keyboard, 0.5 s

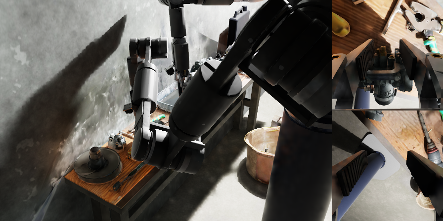R 57 649 1050, 9 96 -25, -18 27 95, 56. L -78 738 994, 3 98 19, 5 -19 98, 37. Camera 774, 0 55 84, 100 0 0

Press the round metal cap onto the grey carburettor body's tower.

R> z2 L> a2 f8 w1 k2 e3 j2 x37
